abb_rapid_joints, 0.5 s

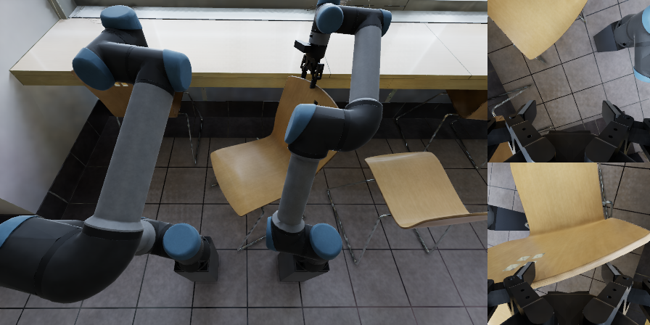R joints -192 -60 42 -55 -90 -114, 623 -242 88, -27 6 -96, 94 23 -25, 85. L joints -192 -109 86 -67 -90 97, 340 316 168, 0 0 -100, -94 34 0, 84. Camera -192 48 684, 55 -1 -83, 0 -100 1
T_ROB_R: MoveAbsJ [-191.9,-60.4,41.9,-55.2,-89.6,-114.4], vmax, fine, tool0;
T_ROB_R: g_MoveTo 84.9;
T_ROB_L: MoveAbsJ [-192.1,-109.5,86.4,-66.8,-89.9,97.5], vmax, fine, tool0;
T_ROB_L: g_MoveTo 84.4;

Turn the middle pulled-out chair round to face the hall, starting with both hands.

T_ROB_R: MoveAbsJ [-189.3,-56.8,35.4,-52.8,-90.7,-117.6], vmax, fine, tool0;
T_ROB_L: g_MoveTo 84.5;
